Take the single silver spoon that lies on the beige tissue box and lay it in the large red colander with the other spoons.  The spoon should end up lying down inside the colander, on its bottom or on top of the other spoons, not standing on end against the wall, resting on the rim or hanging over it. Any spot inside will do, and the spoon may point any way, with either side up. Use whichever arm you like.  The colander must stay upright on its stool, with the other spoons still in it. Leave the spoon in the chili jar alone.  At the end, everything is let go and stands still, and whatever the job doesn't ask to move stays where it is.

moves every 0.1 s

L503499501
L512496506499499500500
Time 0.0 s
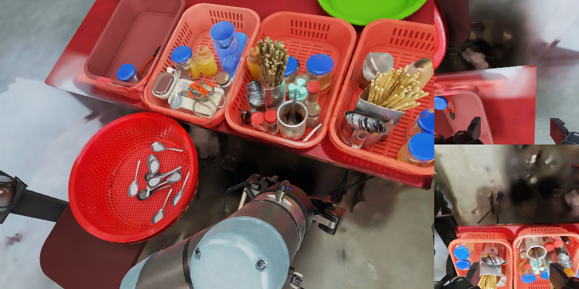C564 R506638281523588542410502544088 L257641406521589541412500547088

L527493512497498499500
L546489520495497499500
L566487527493496499500
L588487534491494499500
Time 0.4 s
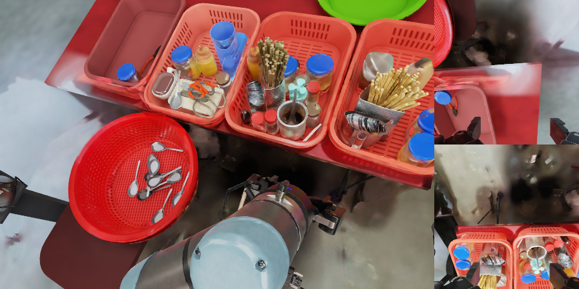C564 R506638281523588542410502544088 L266639410521590538410502544088

L609490538490493500500
L630496540489492500500
L606500530491494500500
L619508528490493501500
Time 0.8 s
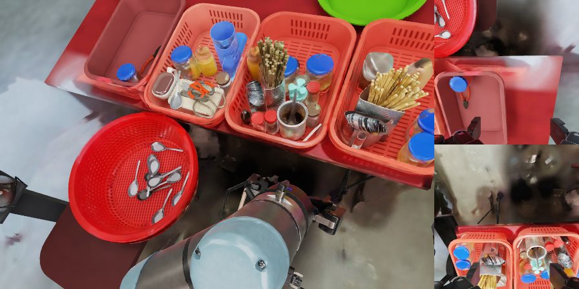C564 R506638281523588542410502544088 L293637420519593531408506539088

L634519525490492501500
L609518518492493501500
L628529515491492502500
L642543508491491503500
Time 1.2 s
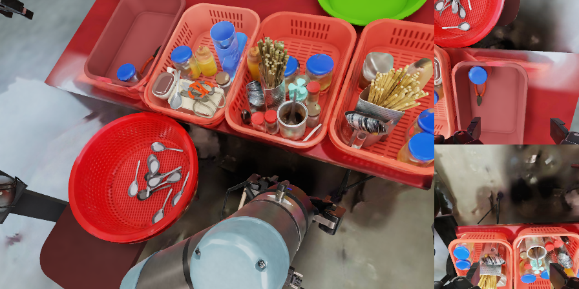C564 R506638281523588542410502544088 L322641425517595526406508532088

L616537504493493503500
L631551498492492503500
L596541496494494503500
L611555489494493503500
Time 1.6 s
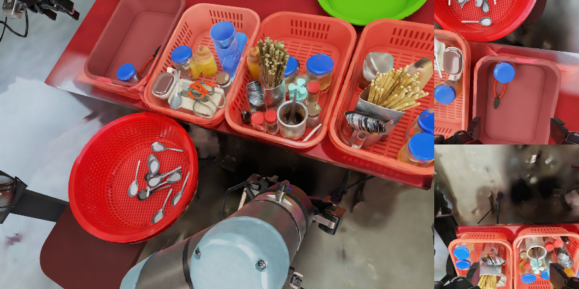C564 R506638281523588542410502544088 L351651426513597520404507526088

L623570481494492504500
L601559482495493503500
L609572474495492504500
L609581467495492505500
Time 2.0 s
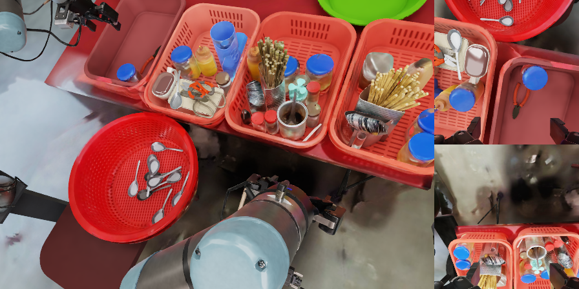C564 R506638281523588542410502544088 L377666422509598517402506519088

L585566472496494504500
L586573467496493504500
L580574464497494504500
L575574463497494504500
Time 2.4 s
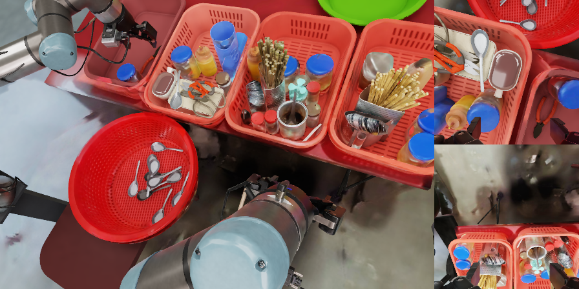C564 R506638281523588542410502544088 L399683414505599514401503513088

L565568465498494504500
L548554471498496503500
L531537480499497502500
L518522488
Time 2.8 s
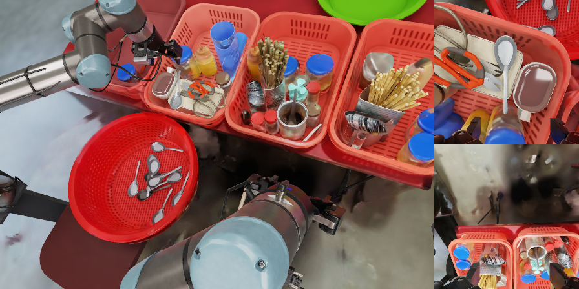C564 R506638281523588542410502544088 L411697408502599513400501510088

L509512493
L505507496
L503504498
L502503498
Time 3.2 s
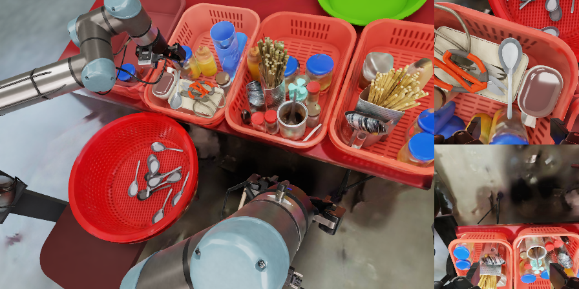C564 R506638281523588542410502544088 L413699407501599512400500509088

L501502499
L501502499
hold
hold
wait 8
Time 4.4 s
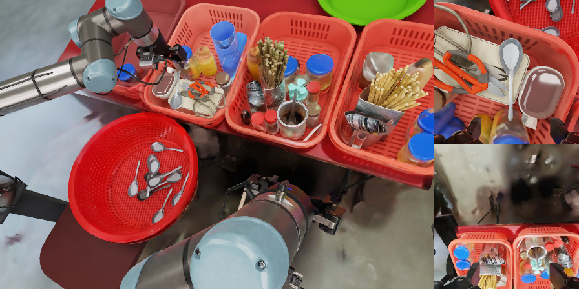C564 R506638281523588542410502544088 L413699406501599512400500509088

L501505503500500500460
L502510505500500500460
L502511506500500500460
L502514508
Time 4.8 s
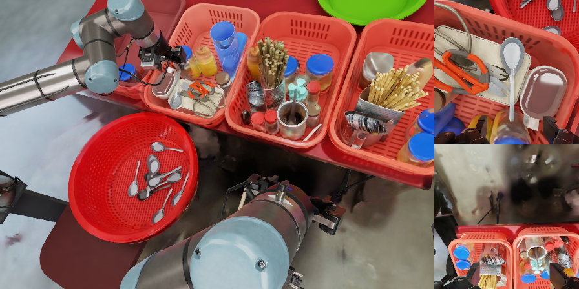C564 R506638281523588542410502544088 L414701407501599512400500509066

L502516509500500500460
L503517509499500500464
L502514508499500500476
L502514507499500500476
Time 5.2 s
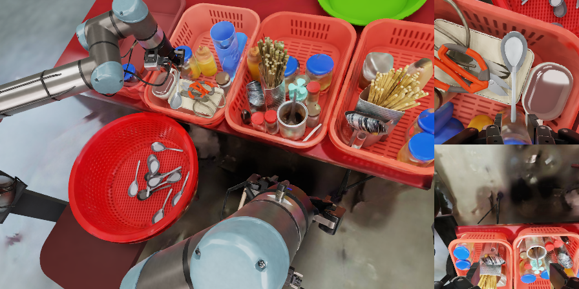C564 R506638281523588542410502544088 L414705408501599512400500509031

L501514506500500500487
L501514506
L501514506
L500514505
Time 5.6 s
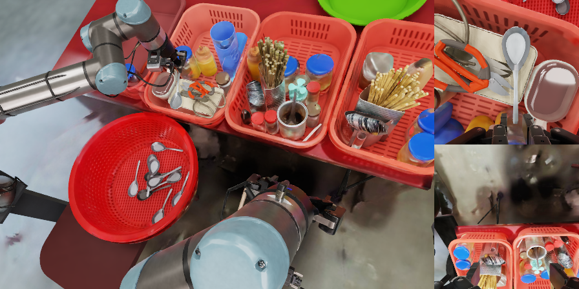C564 R506638281523588542410502544088 L415708409502599512400500509023

L499513505
L499512504
L499511504
L499510503
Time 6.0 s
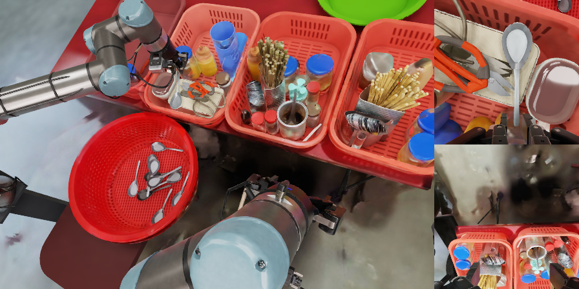C564 R506638281523588542410502544088 L415710410502599512400500509023

L499510503
L498509503
L498508503
L498507503
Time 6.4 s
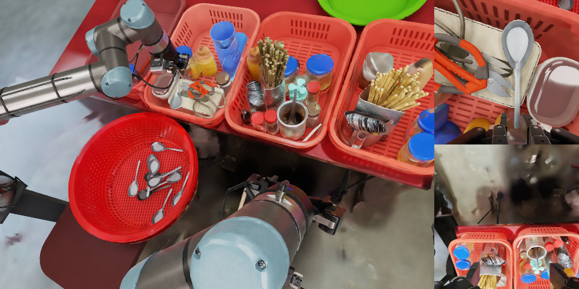C564 R506638281523588542410502544088 L415712410502599512400500509023

L498507503
L499506502
L499506502
L499506502
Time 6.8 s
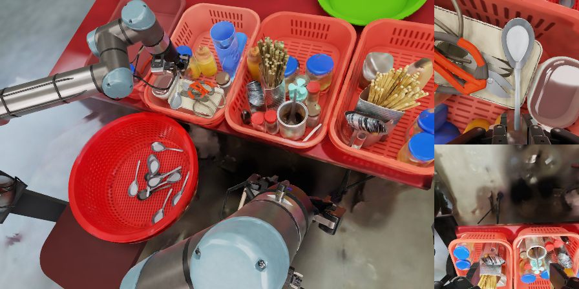C564 R506638281523588542410502544088 L415714410502599512400500509023

L498505502
L498505502
L498505502
L498504502
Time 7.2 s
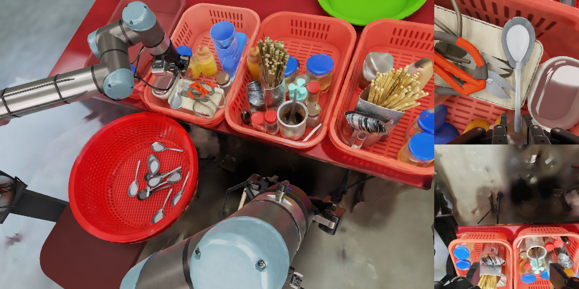C564 R506638281523588542410502544088 L415715410502599512400500509023

L498505502
L498505502
L498505503
L499505503
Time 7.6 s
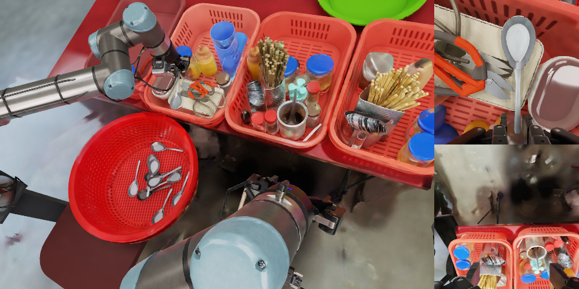C564 R506638281523588542410502544088 L415716411502599512400500509023

L499504502
L499503502
L499502502500501501477
L498501502500501501477
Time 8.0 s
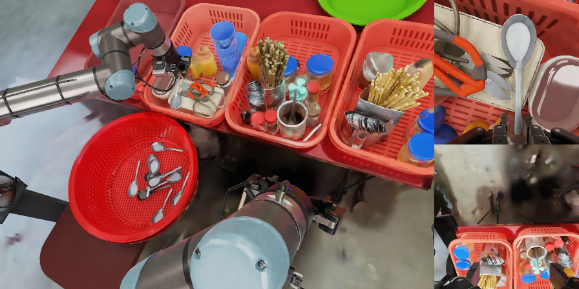C564 R506638281523588542410502544088 L415716411501599512400500509023

L498501502500501501477
L498500502
L498500502500500500490
L499500502500500500492
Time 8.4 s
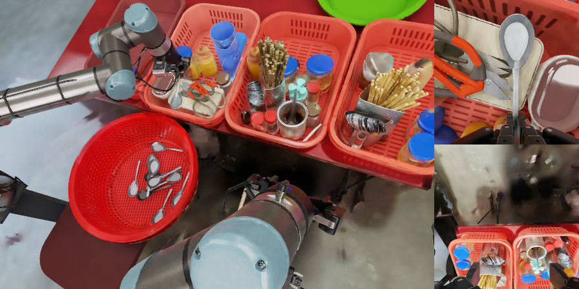C564 R506638281523588542410502544088 L415716411501599512400500510009

L499500502500500500492
L499500502500500500492
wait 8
L500491499
L500483499
L495468491
L491455484
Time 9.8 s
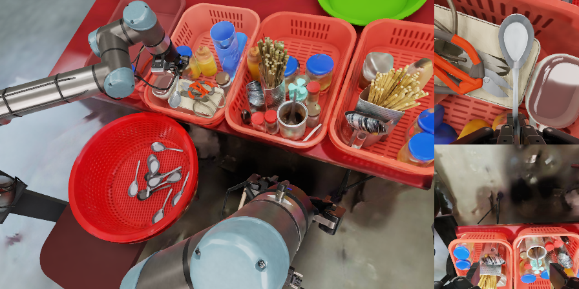C564 R506638281523588542410502544088 L414714411500599512400499510009

L484448470
L477447458
L472449450
L469451445
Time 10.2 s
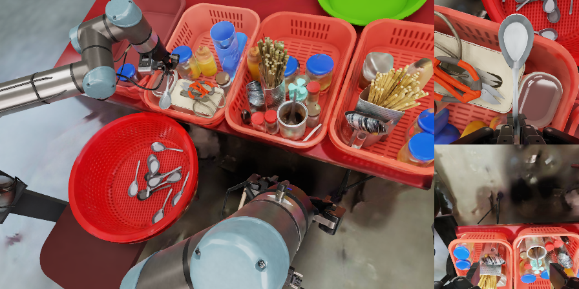C564 R506638281523588542410502544088 L410702403501599512400499510009

L467452442
L466452441
L466453441
L466453442
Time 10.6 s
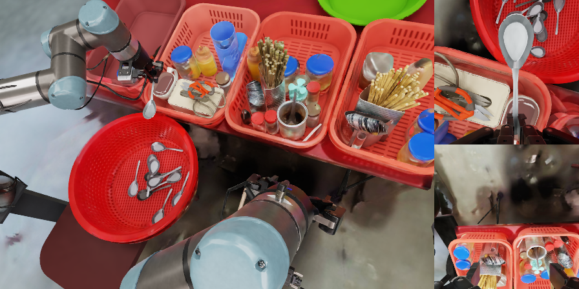C564 R506638281523588542410502544088 L402691389501599512400499510009

L469459448
L473464454
L481474468
L488482479
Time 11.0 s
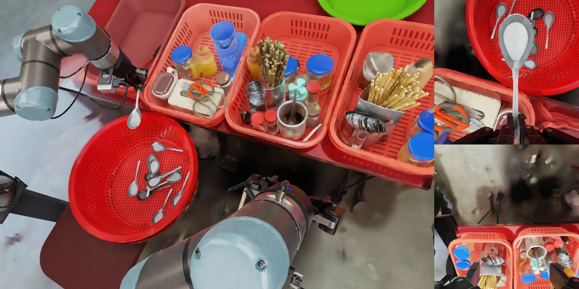C564 R506638281523588542410502544088 L395683378501599512400499510009

L493489488
L496493493
L498496496
L499497497
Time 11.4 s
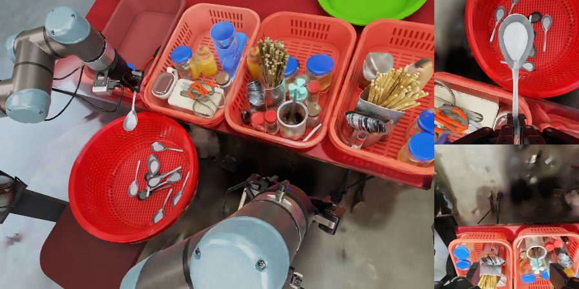C564 R506638281523588542410502544088 L394681376501599512400499510009

L500497498
L500497499
L500497499
L500497499
L500497499
L500497499
L500498499
hold
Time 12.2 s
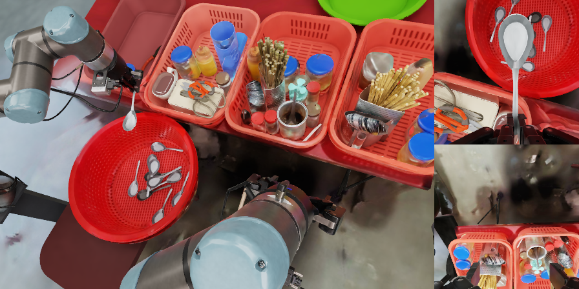C564 R506638281523588542410502544088 L394680376501599512400500510009

hold
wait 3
L500505499
L500515495
L499530490
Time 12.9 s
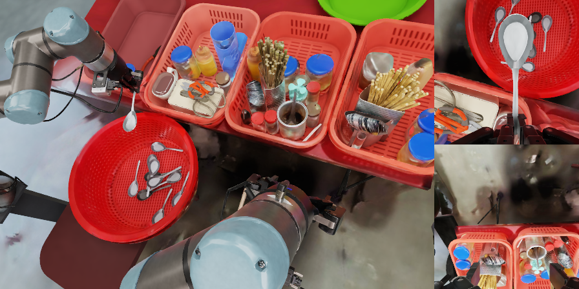C564 R506638281523588542410502544088 L394682375501599512400500510009

L497549483500501500492
L492568476
L485585470500503500492
L475598464500503500492
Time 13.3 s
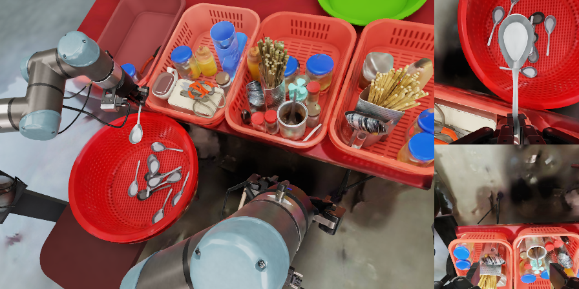C564 R506638281523588542410502544088 L392696370501599512401500511009

L464608461500504500492
L451613458500504500492
L458587468
L449587468
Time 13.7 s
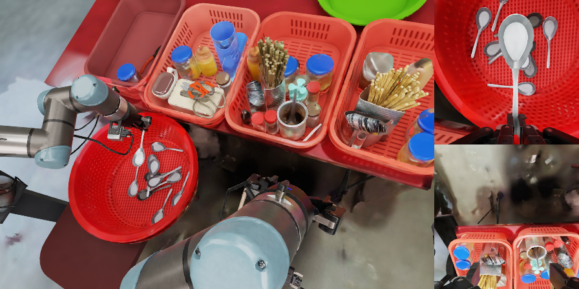C564 R506638281523588542410502544088 L383722361501599512401500514009

L440585469500503500492
L428587468500503500492
L418585469500504500492
L413578472500504500492
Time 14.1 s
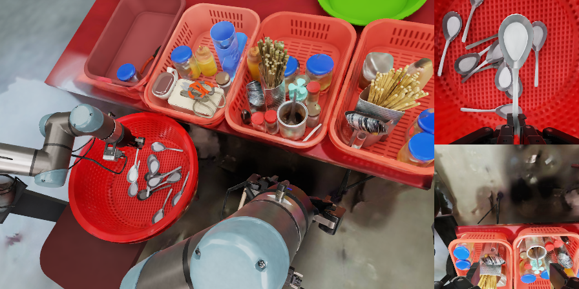C564 R506638281523588542410502544088 L367742353502599512401500517009

L414567476500503500492
L420554481
L432541485500502500492
L449528490
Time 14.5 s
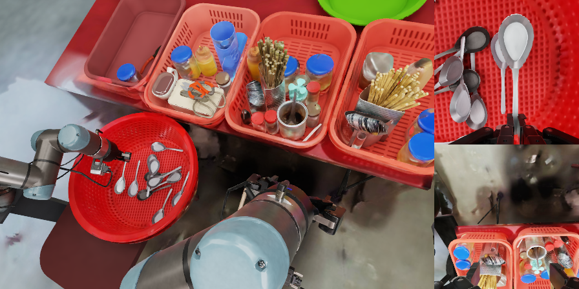C564 R506638281523588542410502544088 L350756348502599512402500519009

L467517494
L481510497
L491505498
L496502499
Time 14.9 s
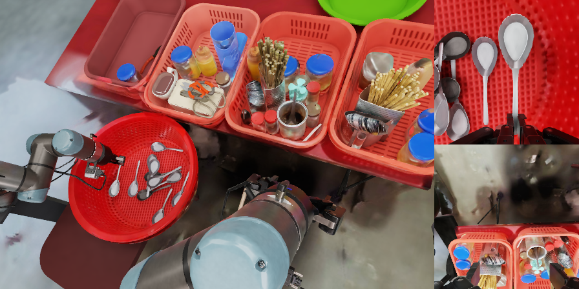C564 R506638281523588542410502544088 L342760347502599512402500519009

L498501500
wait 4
L500505500
L500509500
L500512500
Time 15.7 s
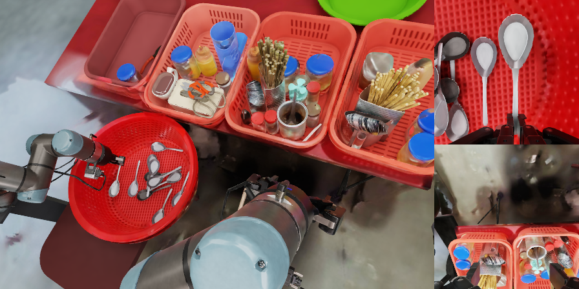C564 R506638281523588542410502544088 L342760347502599512402500520009

L500515500
L500515500
L499515500
L499515500
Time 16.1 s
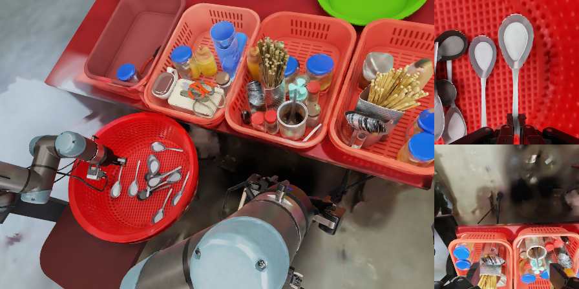C564 R506638281523588542410502544088 L342764347502599512402500520009

L499513500
L499512500
L499511500
L499511500
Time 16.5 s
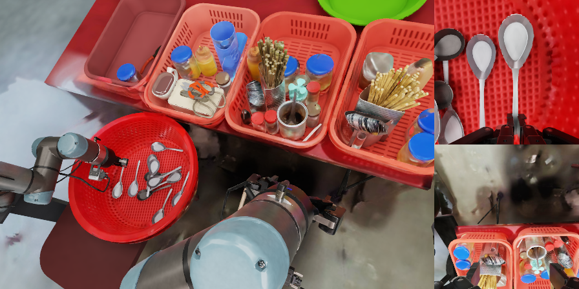C564 R506638281523588542410502544088 L342766347502599512402500520009

L499510500
L499509500
L499508500
L499507500
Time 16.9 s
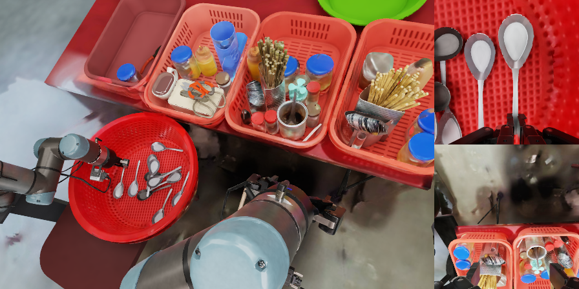C564 R506638281523588542410502544088 L342768347502599512402500520009

L499507500
L499507500
L499506500
L500506500
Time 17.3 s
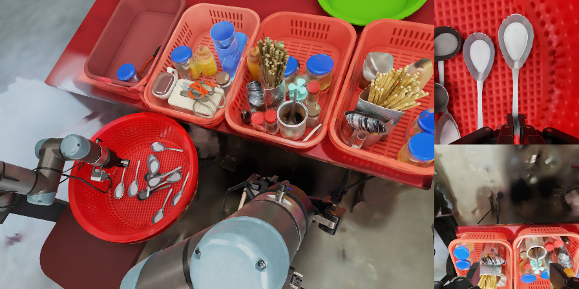C564 R506638281523588542410502544088 L342769347502599512402500520009

L500506500
L500506500
L500506500
L500505500
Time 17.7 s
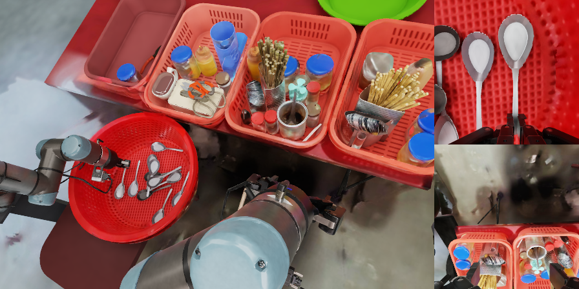C564 R506638281523588542410502544088 L342770347502599512402500520009

L500505500
L500505500
L500505500
L500505500
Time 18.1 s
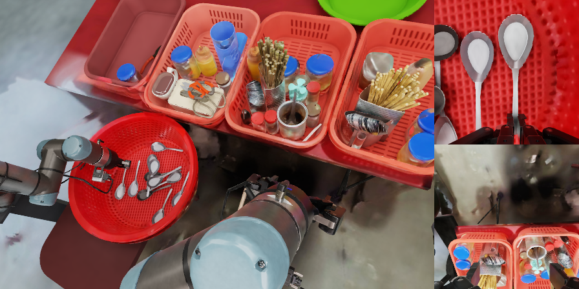C564 R506638281523588542410502544088 L342771347502599512402500520009

L500504500
L500503500
L500502500
hold
hold
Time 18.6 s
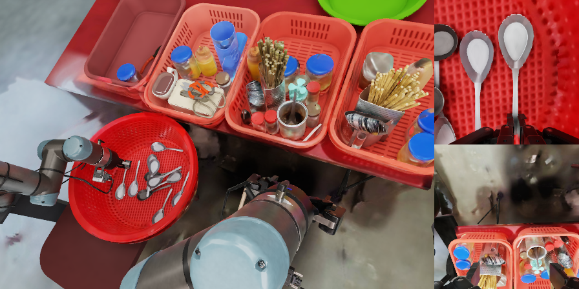C564 R506638281523588542410502544088 L342772347502599512402500520009

L500501500500501500518
L500501500500501500518
L500500500500501500518
L500500500500500500518
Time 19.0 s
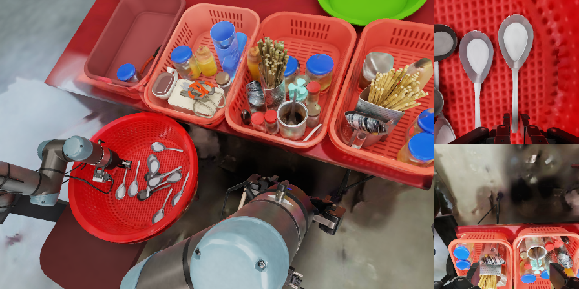C564 R506638281523588542410502544088 L342772347502599512402500520022

L500500500500500500510
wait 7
L499492500
L499485500
L499470500
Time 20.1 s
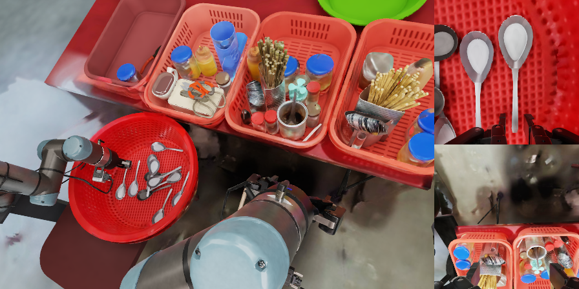C564 R506638281523588542410502544088 L342771347502599512402500520026

L500457500
L500442500
L500430500
L500421500500500499540
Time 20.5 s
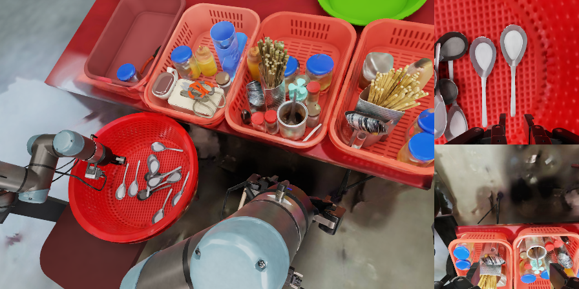C564 R506638281523588542410502544088 L342759347502599512402500520026

L500416500500500499540
L499413500500500499540
L499412500500500500540
L499417500500500500540
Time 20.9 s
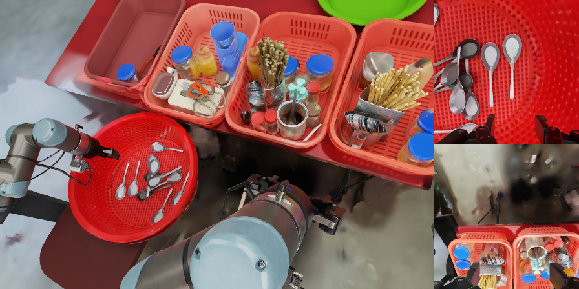C564 R506638281523588542410502544088 L342739347502599512402500520061

L499421500500500500532
L499434500500500500521
L499444500500500500521
L499462500500500500510
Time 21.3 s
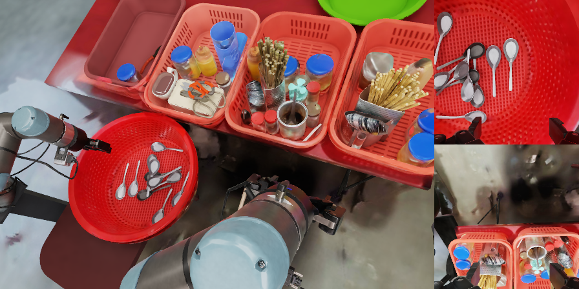C564 R506638281523588542410502544088 L342722347502599512402500520086

L499475500
L500486500
L500493500
L500496500
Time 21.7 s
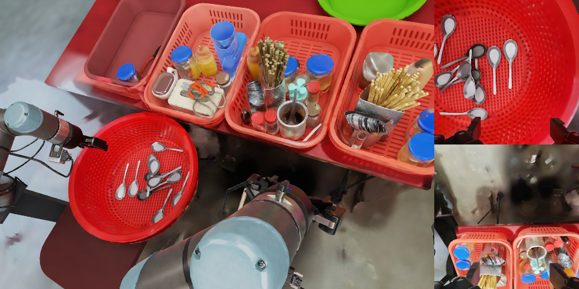C564 R506638281523588542410502544088 L342718347502599512402500520087

L500498500
hold
hold
hold
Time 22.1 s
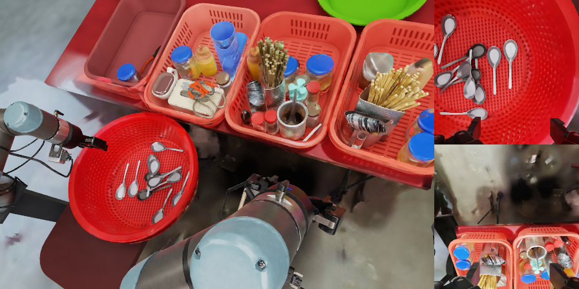C564 R506638281523588542410502544088 L342718347502599512402500520087

hold
hold
hold
hold
